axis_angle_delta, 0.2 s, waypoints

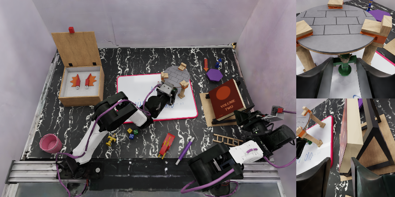R 219 -399 153, 98 11 -16, 1 -84 -54, 35. L 392 -121 79, 82 -57 4, -57 -82 4, 40. Camera -168 12 930, 51 -1 -86, 0 -100 1

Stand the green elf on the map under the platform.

right position: 0.0 0.0 0.1; rotation: 0.69 -0.30 0.66 0.3; gripper: 3.6
left position: 0.9 0.6 -2.0; rotation: 0.92 0.30 0.27 3.3; gripper: 0.0
